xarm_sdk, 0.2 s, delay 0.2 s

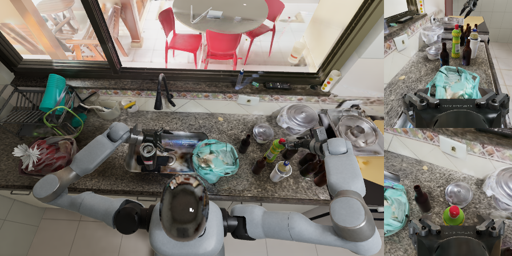R 435 -521 313, 57 22 -79, 37 -93 1, 93. L 408 100 298, 15 -85 -50, -98 -17 0, 101. Camera -121 -31 1287, 53 3 -85, 5 -100 -1
right.set_servo_cartesian([435.5, -521.2, 312.8, 179.5, -37.8, 22.1])
right.set_gripper_position(781)
left.set_servo_cartesian([407.7, 99.7, 298.4, -179.5, -60.3, -80.4])
left.set_gripper_position(845)

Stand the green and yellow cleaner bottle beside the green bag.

finish()
